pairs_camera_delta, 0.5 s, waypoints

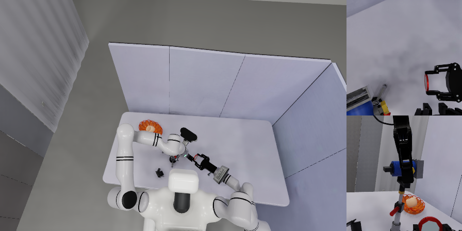R 145 262 1274, -75 -45 49, 60 -76 24, 41. L 90 241 1198, 27 37 89, 75 49 -44, 20. Camera 1399, 2 -50 -86

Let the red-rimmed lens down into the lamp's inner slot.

R: position x=-14 y=-2 z=-18 rotation rx=+4.5 ry=+0.0 rz=-0.5 grip=-12 | L: position x=+0 y=+0 z=+0 grip=-1
